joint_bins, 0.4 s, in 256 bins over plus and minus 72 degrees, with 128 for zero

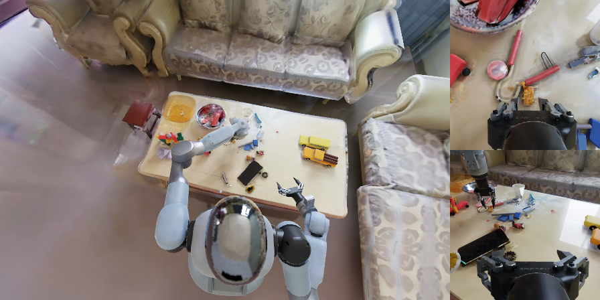R joints -113 76 71 137 20 -31 -38, 303 -313 145, 79 25 -56, 30 -95 -1, 103. L joints -14 -83 59 -57 -152 11 -77, 600 -7 26, 18 8 -98, 41 -91 0, 40. Camera 44 23 1186, 38 2 -92, 5 -100 0

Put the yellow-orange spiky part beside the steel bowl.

128 128 128 128 128 128 128 255 130 127 126 130 131 129 128 101
